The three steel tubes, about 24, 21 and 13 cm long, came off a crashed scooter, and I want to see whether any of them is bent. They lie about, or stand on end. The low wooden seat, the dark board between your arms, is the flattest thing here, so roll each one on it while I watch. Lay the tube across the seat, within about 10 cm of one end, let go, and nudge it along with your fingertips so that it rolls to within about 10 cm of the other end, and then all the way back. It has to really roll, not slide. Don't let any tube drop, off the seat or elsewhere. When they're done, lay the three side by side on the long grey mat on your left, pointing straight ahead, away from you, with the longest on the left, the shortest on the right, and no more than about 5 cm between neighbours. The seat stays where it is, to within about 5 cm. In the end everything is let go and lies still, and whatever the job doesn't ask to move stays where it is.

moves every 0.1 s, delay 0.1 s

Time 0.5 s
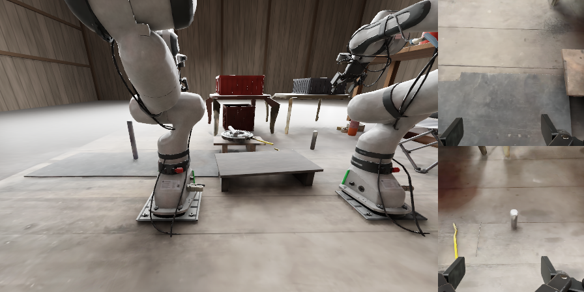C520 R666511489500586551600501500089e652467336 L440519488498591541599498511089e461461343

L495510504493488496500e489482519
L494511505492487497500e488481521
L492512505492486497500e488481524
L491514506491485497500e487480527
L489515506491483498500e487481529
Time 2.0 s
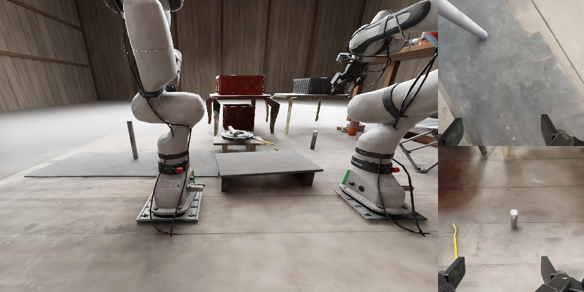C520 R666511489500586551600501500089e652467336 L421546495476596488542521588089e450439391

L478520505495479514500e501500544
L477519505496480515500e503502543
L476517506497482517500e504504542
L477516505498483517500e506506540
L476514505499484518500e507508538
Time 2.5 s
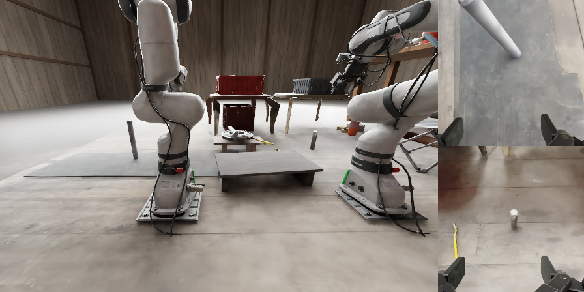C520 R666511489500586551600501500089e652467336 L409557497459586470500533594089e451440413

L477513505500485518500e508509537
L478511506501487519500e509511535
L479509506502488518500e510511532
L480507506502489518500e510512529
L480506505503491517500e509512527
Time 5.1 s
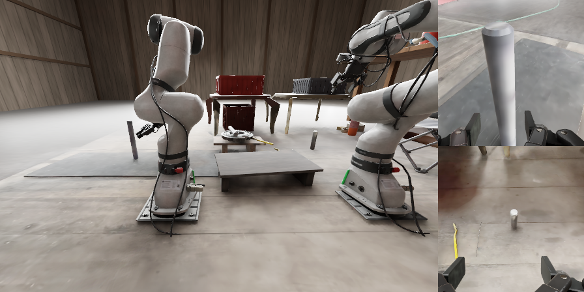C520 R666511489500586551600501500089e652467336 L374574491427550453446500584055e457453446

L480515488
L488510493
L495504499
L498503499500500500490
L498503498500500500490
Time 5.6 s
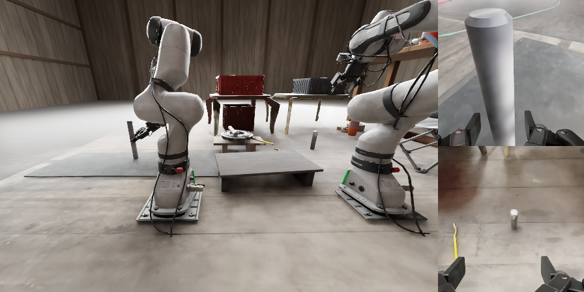C520 R666511489500586551600501500089e652467336 L368578488427550453447500584054e455455448

L500502500500500500460
L500501500500500500460
L500501500500500500460
L500501500500500500467
L500502500500500500471
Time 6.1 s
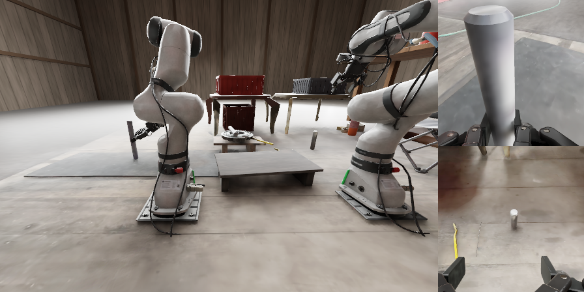C520 R666511489500586551600501500089e652467336 L368578487427550453446500584029e455454448

L500502500500500500471
L500484500500500500471
L500466500
L499442500
L498431499
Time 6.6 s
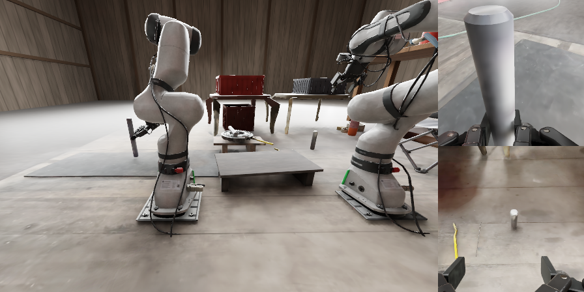C520 R666511489500586551600501500089e652467336 L368571488427550454446500584029e455452443

L499434498
L500438498
L500437500
L499435500
L498459499
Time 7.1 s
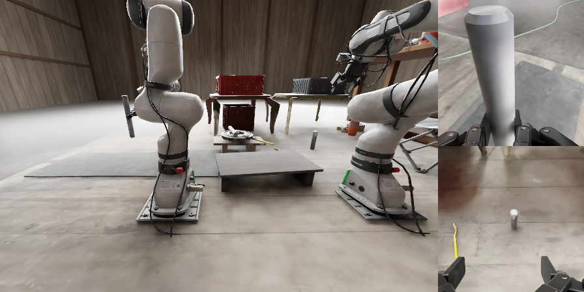C520 R666511489500586551600501500089e652467336 L368537488427551454446500584029e451442423

L499484499
hold
L499497501
L499491501
L499492500
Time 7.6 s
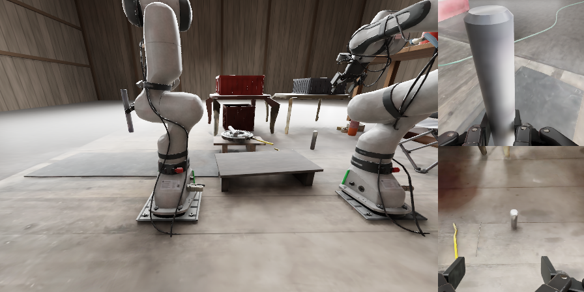C520 R666511489500586551600501500089e652467336 L368534488427550453446500584029e450441420

L499495500
hold
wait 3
L503501500500501499490e500500499
L513506502499502496490e500499497
L528513504497505490490e501499495
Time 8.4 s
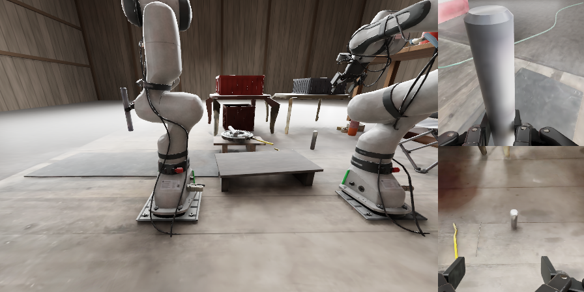C520 R666511489500586551600501500089e652467336 L368534488427550454447502585029e450441419

L543521504495507485490e502498493
L555524504494510482490e502498490
L565527502492512479490e502497488
L576527499491514476490e502497486
L584527495490516474490e502497484
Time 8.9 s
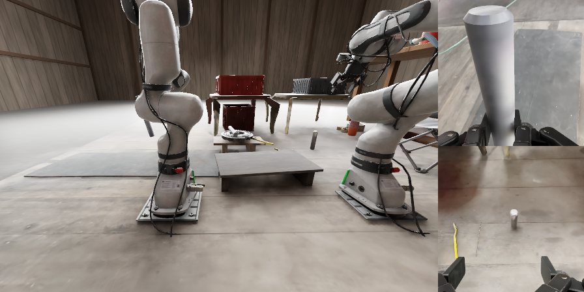C520 R666511489500586551600501500089e652467336 L395545490437566459468526591029e451440414

L591525489490519472490e501497481
L595522483489521471490e500497480
L597519475489522471490e499498479
L597516469489522472490e499498480
L595513463489523472490e498499479
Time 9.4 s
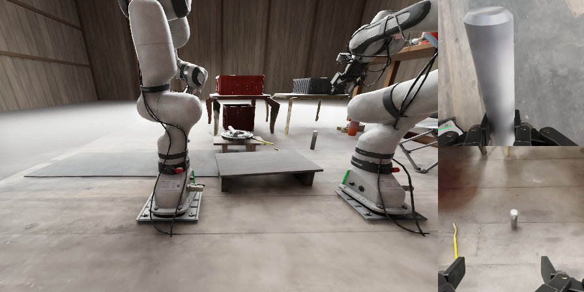C520 R666511489500586551600501500089e652467336 L449557480463585463531549582029e451438404

L590509457490523472490e497499478
L583506454491523473490e496500477
L576504450491522474490e495501477
L569503449492521476490e494501480
L561502451493519477490e494502481
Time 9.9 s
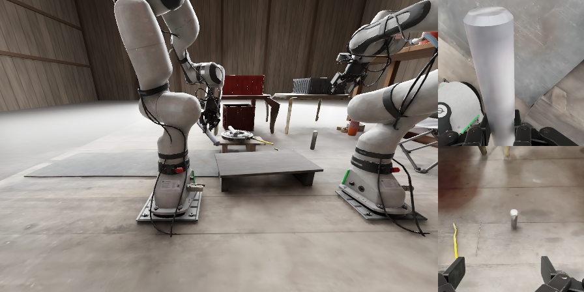C520 R666511489500586551600501500089e652467336 L487561459484590459579537550029e450438395

L552500452494517479490e493502480
L543499456495515481490e493503482
L536499461496513484490e493503484
L529500467497510486490e494503486
L522500474498507489490e495502489
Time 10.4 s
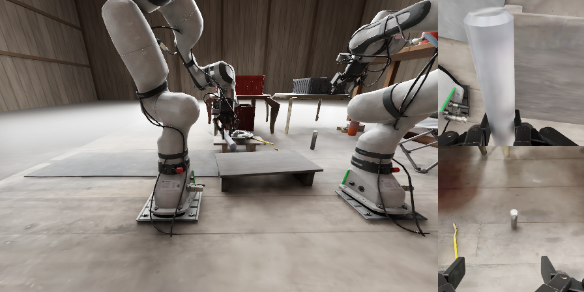C520 R666511489500586551600501500089e652467336 L510561435499588452598511517029e447439387

L516500482499504491490e495502491
L510499489499501495490e497501495
L506499497e499500498
L503499501
L503499501
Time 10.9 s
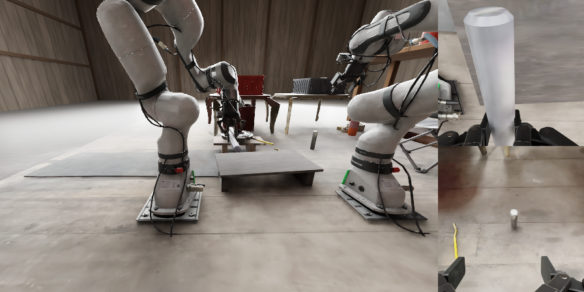C520 R666511489500586551600501500089e652467336 L515561428503587451600502509029e446440384

L503499501
L503499501
L503499501
L502499501
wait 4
L501515501
L501530503
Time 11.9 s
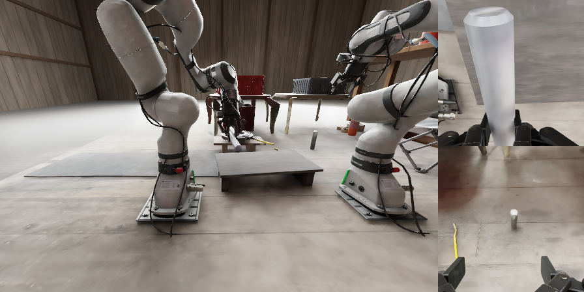C520 R666511489500586551600501500089e652467336 L516562429505587451599501511029e447440385

L501529502
L502525501
L503520501500500499490
L501526500
L500518500
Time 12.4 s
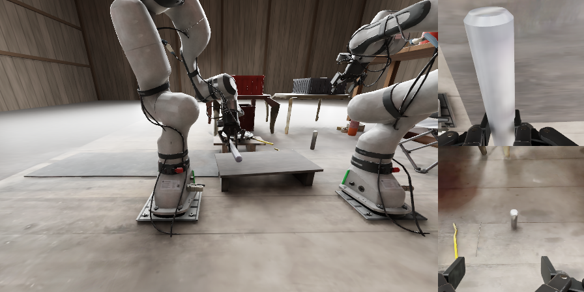C520 R666511489500586551600501500089e652467336 L516576430505586450599501512029e453438393

L501510500
L500509499
L499513498
L499513499
L501509499
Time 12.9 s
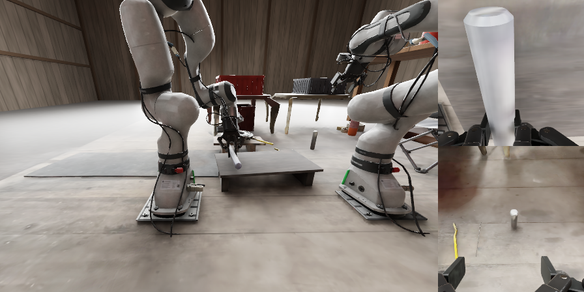C520 R666511489500586551600501500089e652467336 L516581430505587450599501512029e458438399

L500508499
L500508499
L500508499
L500507499
L500504498
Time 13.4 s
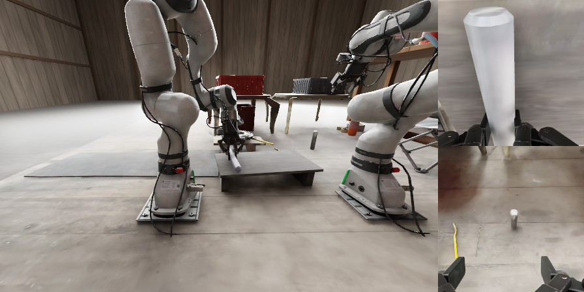C520 R666511489500586551600501500089e652467336 L516585430506587450599501512029e460438402

L500502499
hold
hold
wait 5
L500500500500500500526
L500500500500500500526
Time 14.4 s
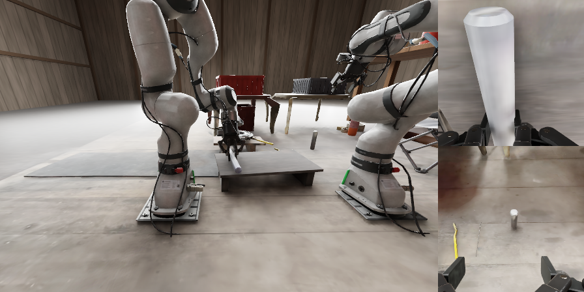C520 R666511489500586551600501500089e652467336 L516585430505587450599501512029e461438402

L500502500500500500526
L498504499500500500518
L498506499500500500509
L498506500
L499506501
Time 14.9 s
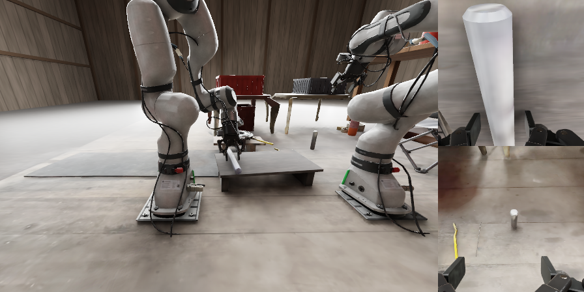C520 R666511489500586551600501500089e652467336 L517586430506586450599500512055e461438403

L499505501
L499506501
L499506500
L499506500
L499506500
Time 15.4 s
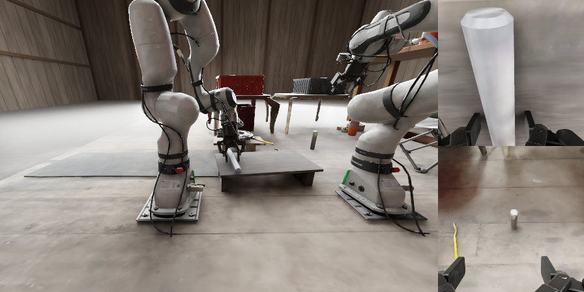C520 R666511489500586551600501500089e652467336 L517587430506586450599500512055e462439404

L500500500
hold
hold
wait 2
L498480500
L497458502502501501500
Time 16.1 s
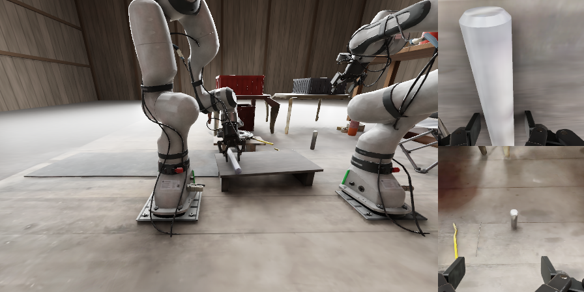C520 R666511489500586551600501500089e652467336 L517586430506586450599500512055e459439400

L484451511505503501500
L470462519506503501500
L465483522505503501500
L468491521505504501500
L472495518505504501500
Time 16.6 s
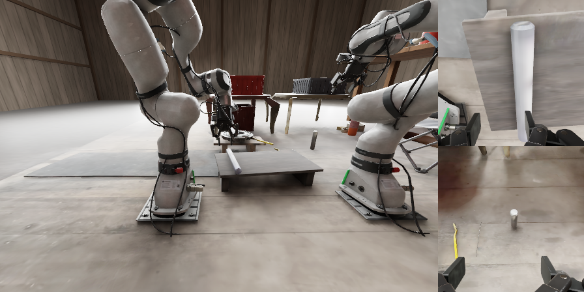C520 R666511489500586551600501500089e652467336 L505568438502591458600500506055e447440385

L470497519504503500500
L469498520504503500500
L470500519504503500500
L471500519504502500500
L470500520504502500500
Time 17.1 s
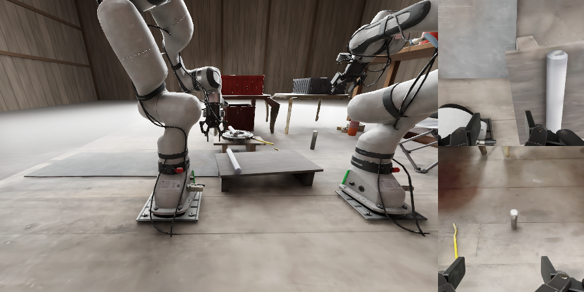C520 R666511489500586551600501500089e652467336 L492567447501593464600500502055e445441381

L469501520504503500500
L471501520504503501500
L470501521504502501500
L471500520503502500500
L470500520503503500500
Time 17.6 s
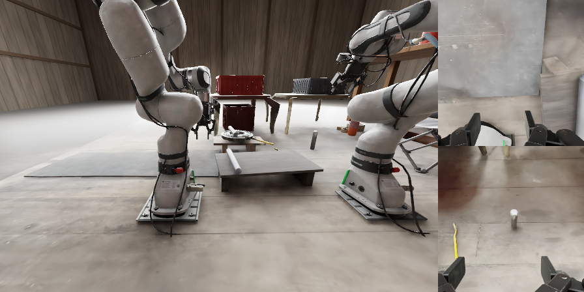C520 R666511489500586551600501500089e652467336 L477567458499596471600500498055e445441379

L471501521503503500500
L473501520503502500500
L482501512
L486501510502502501500
L487501510
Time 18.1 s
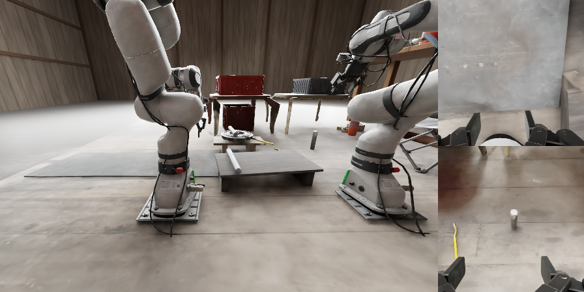C520 R666511489500586551600501500089e652467336 L465567466498597476600500494055e446441381

L484501511502501500500
L487501508
L490501506
L492501506501501501500
L492501507
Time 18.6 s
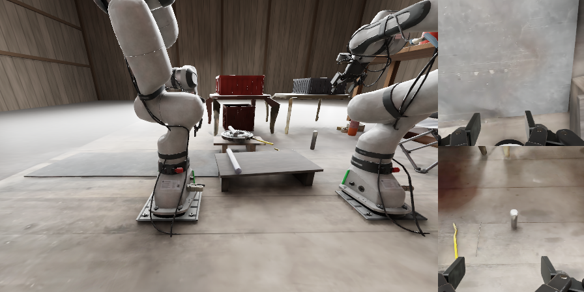C520 R666511489500586551600501500089e652467336 L459567470498598478600500493055e446440382

L493501505
L492501505501501500500
L493501505
L495501503
L498501501
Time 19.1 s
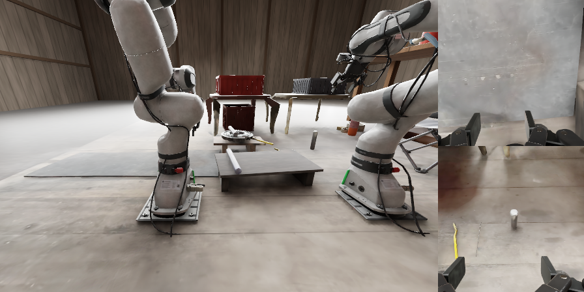C520 R666511489500586551600501500089e652467336 L457567472498598480600500492055e446440383

hold
hold
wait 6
R498500502499499500500e502498502
R490500506498496499500e507491508
R479500513496492497500e513482517
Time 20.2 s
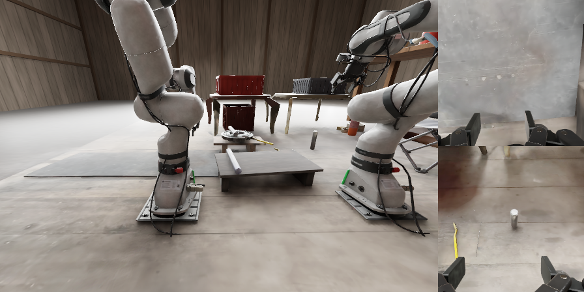C520 R665511489499586551600500502089e654465339 L456568472498598480600501492055e446440383

R467500519494489496500e518473527
R456502524492486495500e520467538
R443504526491482494500e520464548
R429507527491479492500e516463558
R415512523490477491500e509465565
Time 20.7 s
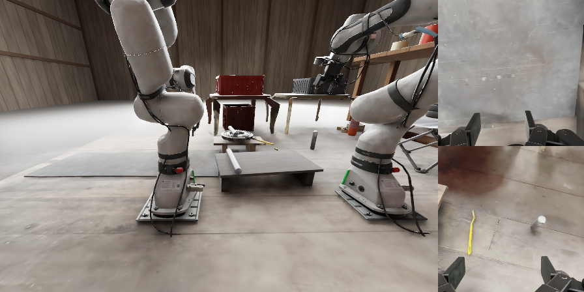C520 R638513501495593538594491533089e660451359 L456568472498598480600501492055e446440383

R402518516490475490500e498468571
R391524507490473490500e486474574
R383530494491472490500e474481573
R379538477491471490500e462489569
R379544460491470490500e452497562
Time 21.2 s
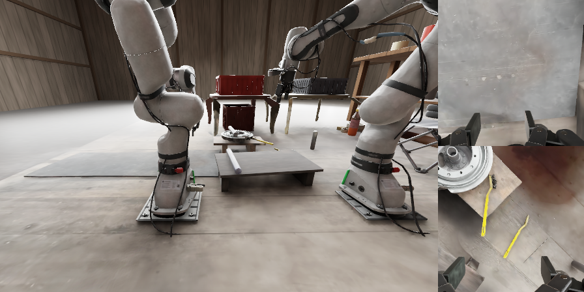C520 R579529499499598519562486577089e651440392 L456568472498598480600501492055e446440383

R384549444491471490500e444504552
R394551432492472490500e438511542
R407553422492474491500e438517530
R422552417493477492500e441521518
R439549419494479493500e445523508
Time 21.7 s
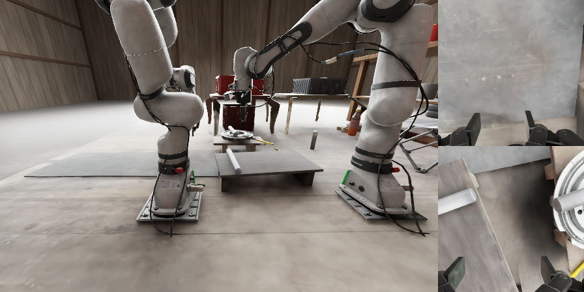C520 R530554465508599506518492598089e626443412 L456568472498598480600501492055e446440383

R454543426495482494500e454522502
R469535439496486495500e464520499
R479525455497490496500e473516498
R489513474498494497500e485510498
R496503494e494504500
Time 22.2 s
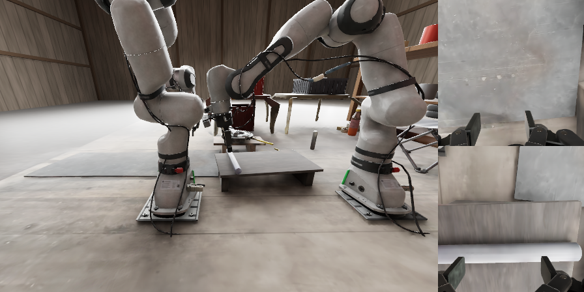C520 R510574429517599501489500599089e606453413 L456568472498598480600501492055e446440383

R500499502
hold
hold
hold
hold
R499503499500500500466
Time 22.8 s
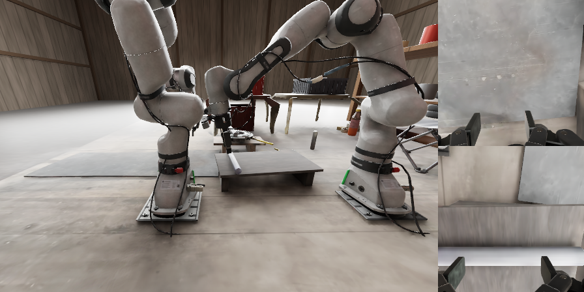C520 R510574430517598501489501599089e605454413 L456568472498598480600501492055e446440383

R498506499500500500466
R497508499500500501468
R496509500500500501478
R497508501500500500487
R497508501
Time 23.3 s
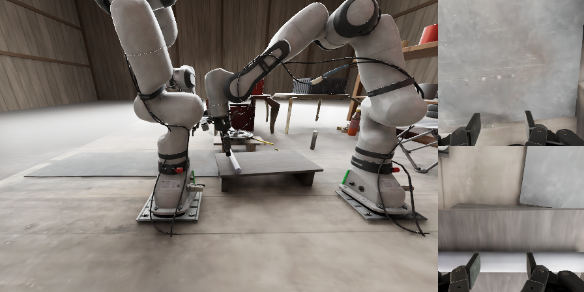C520 R510577429517599501489501599056e603455413 L456568472498598480600501492055e446440383

R496507501
R496507500
R496508500
R496508501
R497508502
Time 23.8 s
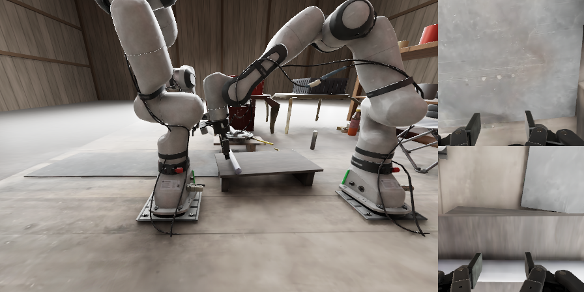C520 R508580429517599501489501599054e601456414 L456568472498598480600501492055e446440383

R497507501
R496508500
R496508500
R498508501
R499507502
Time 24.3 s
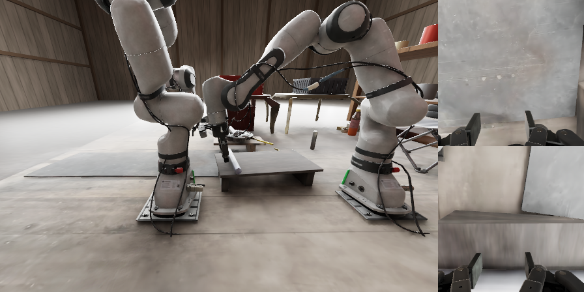C520 R507584429517599501489501599054e599458414 L456568472498598480600501492055e446440383

R499508502
R499506501
R499505501
R499503501
R500504501
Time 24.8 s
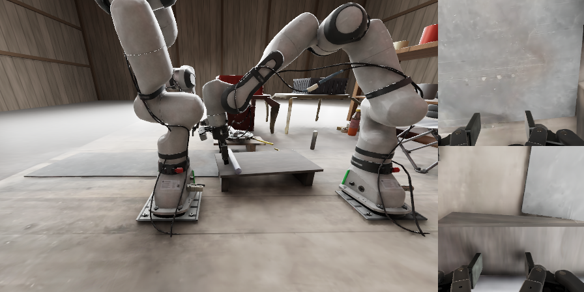C520 R507586429517599501489501599054e598459415 L456568472498598480600501492055e446440383

R500505501
R499505501
R499504502
R499505502
R499506502
R500500500
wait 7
R499498501 L504500499500501500500
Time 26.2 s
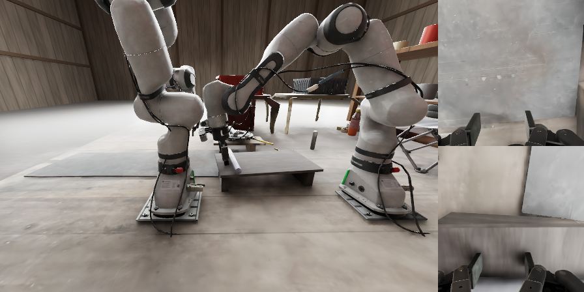C520 R508587429517599501489501599054e598459415 L456568472498598480600501492055e446440383

R499495503 L509501498500503500500
R508496503 L512502497500503500500
R517498503 L513503497500503500500
R529500503 L512503497
R536500503 L513502497500503500500
R538501503 L512502497
